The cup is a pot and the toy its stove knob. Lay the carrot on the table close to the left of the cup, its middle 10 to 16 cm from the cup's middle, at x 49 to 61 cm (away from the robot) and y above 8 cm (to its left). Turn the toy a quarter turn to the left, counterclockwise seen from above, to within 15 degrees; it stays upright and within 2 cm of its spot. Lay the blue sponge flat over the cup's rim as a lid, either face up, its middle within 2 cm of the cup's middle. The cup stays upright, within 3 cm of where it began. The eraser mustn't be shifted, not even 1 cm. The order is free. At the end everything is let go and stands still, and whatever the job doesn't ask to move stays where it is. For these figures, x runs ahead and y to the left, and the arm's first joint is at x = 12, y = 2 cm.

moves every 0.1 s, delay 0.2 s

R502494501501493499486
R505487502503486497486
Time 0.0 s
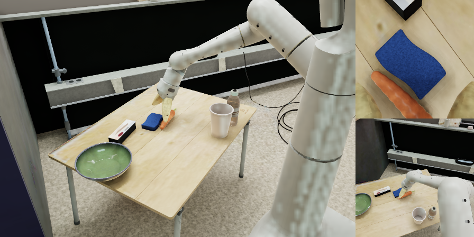C532 R471688546463591484538499408150e575573536

R508486504503484497479
R510488504503484497486
R513493506504484497479
R514495507504484497485
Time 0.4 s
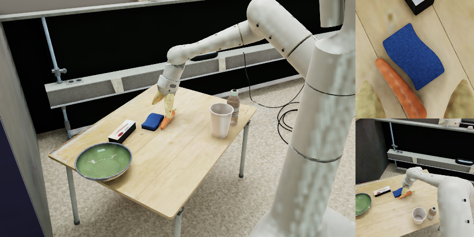C532 R475684548471594480558501419125e574573536

R515497508503484496479
R515498508503484496486
R513501507503486497479
R512502506503488498485
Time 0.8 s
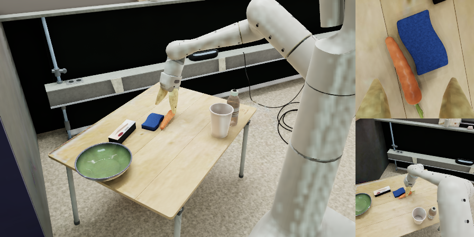C532 R481682551481596479576501436098e574573536

R510502505502490498492
R506501503501495498500
R505501502501496498486
R506502502502494498486
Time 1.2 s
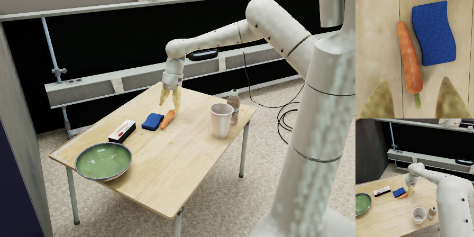C532 R485682552486597480584501446084e573573536

R506502503502493499492
R506501503501493499500
R507501504501494498500
R505501503501497499500
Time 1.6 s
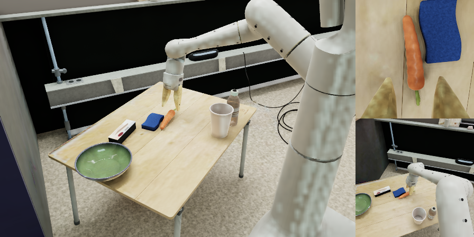C532 R487683553489597480589501455070e573573535

R502501500
hold
hold
hold
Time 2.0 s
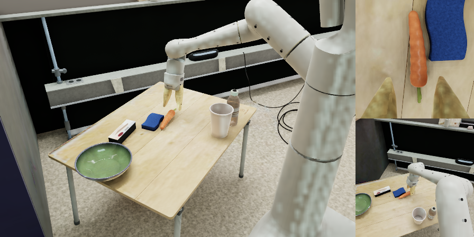C532 R488683554491598481590500457070e572573535

R500506503506498497500
R499511505512496494500
R496514501513495494500
R496514499513496495500
R498515498507498497500
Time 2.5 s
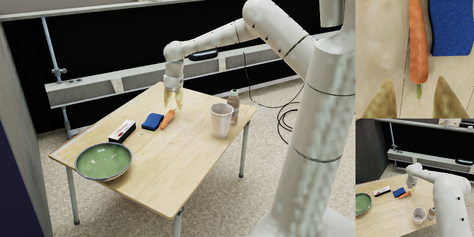C532 R489687556497600494592500460070e569571534

R497514498
R499513500
R501512500
R500507500500499500460
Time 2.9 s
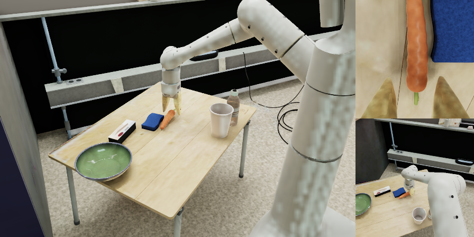C532 R488692556500600500592500462070e565571532

R500504500500500500460
R500502500500500500460
R501501500500500499463
R501501500500500499467
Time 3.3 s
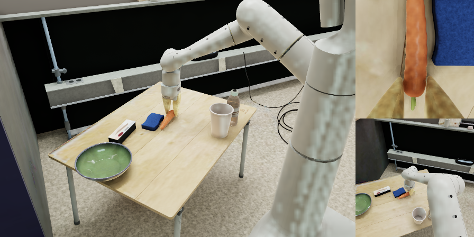C532 R488694556499600500593500462034e564572533

R500501500500500500468
R500501500500500500468
hold
R501491500
R501481500
R500469500
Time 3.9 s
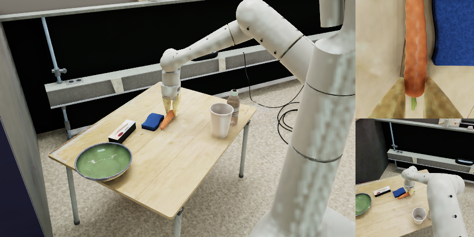C532 R488693556500600500593500462032e565571532

R499463500
R499475500
R499490501
hold
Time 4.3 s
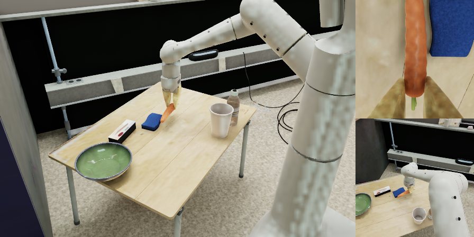C532 R488682556500600500593500462032e566567531

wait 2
R507501488500496500490
R513502476500492500490
R516500471500490500490
R516499471500490500490
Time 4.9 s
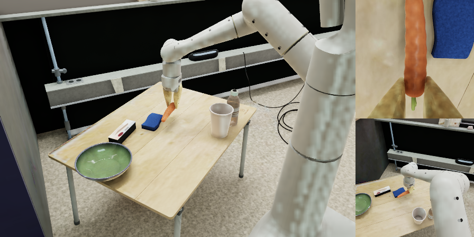C532 R491683551500600500595500468032e569564530

R517499471500490500490
R517500471501490501490
R517500471501490501490
R517500470500490500490
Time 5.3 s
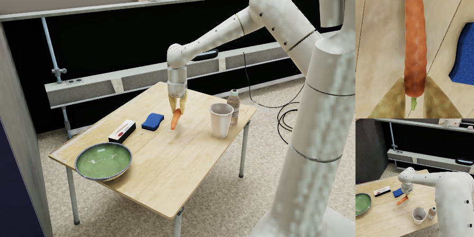C532 R497684538500600500598500482032e573559528

R517500470500490500490
R517500470500490500490
R517502471500490501490
R516504471500489501490
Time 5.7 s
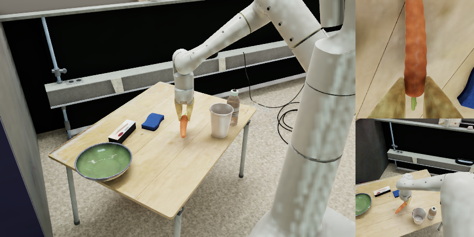C532 R505685525501600499600499496032e577555527

R510502483501494500490
R508504486501495500490
R508507484500494500490
R508508482500494500490
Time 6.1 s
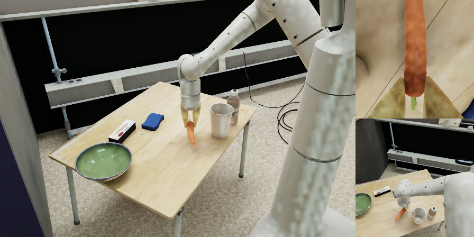C532 R510686517500600500600500507032e579553525

R505505489500496501490
R503506492
R502508495
R502509496
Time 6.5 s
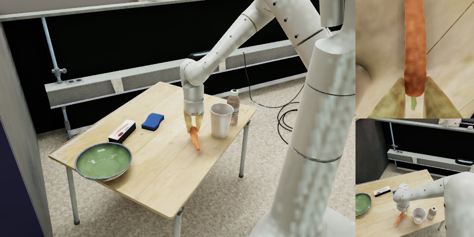C532 R512689512500600500599500513032e579553525

R501508495
R501507495
R501507495
R501508495500499499490
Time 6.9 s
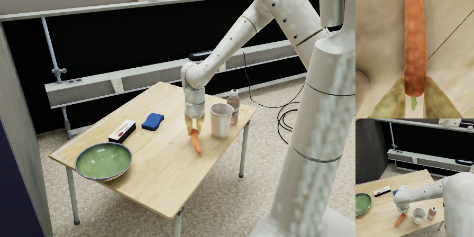C532 R513692511500600500599500512032e578554526

R501507495
R501505497
R501503499
hold
